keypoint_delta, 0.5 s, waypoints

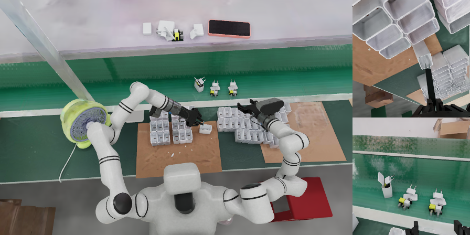R 326 885 478, -26 57 78, 95 2 30, 62. L 106 877 378, 77 63 -13, 36 -25 90, 11. Camera 1038, -1 91 42, 100 1 0

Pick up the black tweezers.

L501518500495502493503497512
